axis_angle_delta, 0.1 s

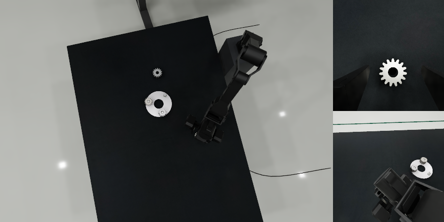R 309 358 53, 30 34 -89, 76 -66 0, 67. Camera 485 378 1185, -4 -15 -99, -97 23 0

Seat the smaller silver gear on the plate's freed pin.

position: 0.0 0.1 -0.4; gripper: 6.4
